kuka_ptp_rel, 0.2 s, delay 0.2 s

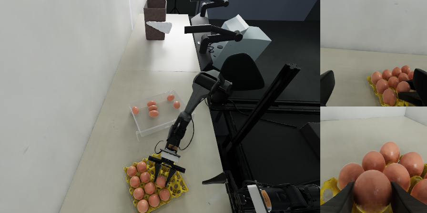R joints 51 140 -83 -35 -39 22, 333 215 65, 29 90 -31, 95 -31 0, 41. L joints 6 1 1 -2 10 -3, 185 309 224, 99 8 -12, 9 -99 5, 98. Camera 330 399 736, 3 -66 -75, -100 -5 0

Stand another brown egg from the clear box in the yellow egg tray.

R: GRIP(56.3)
